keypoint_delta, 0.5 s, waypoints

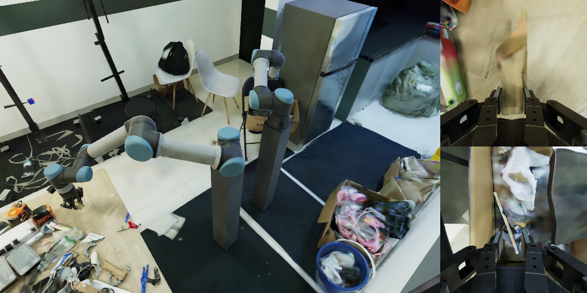R 412 1315 2094, 30 95 -6, -18 -1 -98, 27. L -780 1181 753, 1 100 0, 37 0 93, 26. Camera 1265, 0 70 72, 100 0 0

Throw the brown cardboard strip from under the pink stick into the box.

R499486501500501496502501505 L499496500489500476508500525
